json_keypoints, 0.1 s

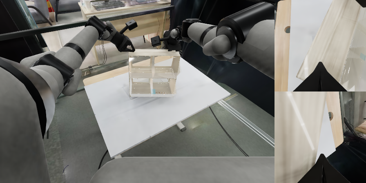R 752 -107 241, 54 10 -84, 82 15 55, 0. L 704 81 263, 28 -67 -69, -93 -37 -2, 0. Base. Camera 63 60 619, 69 0 -72, 0 -100 0
{"right": {"points": [687.5, -119.4, 341.2, 744.0, -108.4, 235.5, 760.5, -105.4, 246.5]}, "left": {"points": [670.1, 161.1, 346.1, 694.5, 77.3, 263.1, 713.0, 84.8, 263.4]}, "base": [0.0, 0.0, 0.000]}

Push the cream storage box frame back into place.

{"right": {"points": [687.7, -119.5, 342.2, 744.4, -108.6, 236.5, 760.8, -105.6, 247.5]}, "left": {"points": [669.0, 162.8, 341.5, 692.5, 80.9, 256.4, 711.0, 88.6, 256.5]}}
